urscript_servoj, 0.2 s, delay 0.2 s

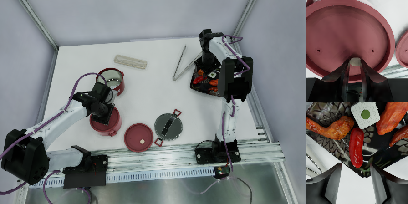R joints 1 124 103 -64 13 65, 429 -303 77, 10 -23 -97, -90 -43 1, 54. L joints -28 72 44 -49 -2 -6, 183 210 76, 22 -9 -97, -37 -93 0, 20. Camera -151 -8 888, 46 -2 -89, -7 -100 -2
servoj([0.0218, 2.1640, 1.8005, -1.1185, 0.2276, 1.1319]) # right
rq_move(102) # right
servoj([-0.4936, 1.2544, 0.7635, -0.8499, -0.0277, -0.1066]) # left
rq_move(198) # left

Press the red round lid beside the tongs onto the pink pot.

rq_move(101) # right
servoj([-0.4936, 1.2542, 0.7633, -0.8487, -0.0277, -0.1066]) # left
rq_move(158) # left
